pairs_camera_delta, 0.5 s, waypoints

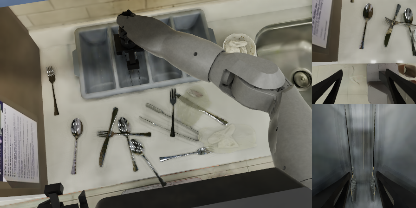R -102 -208 1053, -6 19 98, -98 15 -9, 55. L -268 287 834, -8 -30 95, 99 -16 4, 89. Camera 991, 0 -29 -96

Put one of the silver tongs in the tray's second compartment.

R: position x=+0 y=-1 z=+0 rotation rx=-0.2 ry=+0.0 rz=+0.5 grip=+2
